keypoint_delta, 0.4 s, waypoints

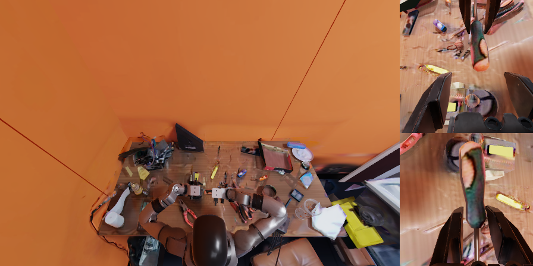R 76 908 321, -48 80 36, 9 -36 93, 24. L -18 877 322, 74 65 18, -9 36 -93, 58. Camera 1072, -2 76 65, 100 3 0

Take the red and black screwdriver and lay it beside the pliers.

R498496501501488526497505482 L500500500500500500500500500
